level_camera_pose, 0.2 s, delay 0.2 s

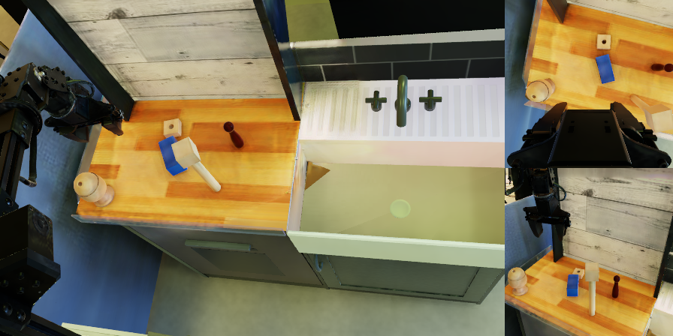R -370 534 354, -4 98 20, 100 2 9, 47. Camera 828, -24 87 43, 97 26 0
R407634339496598520600502509047

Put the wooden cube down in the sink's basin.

R431640335500600503594499534047
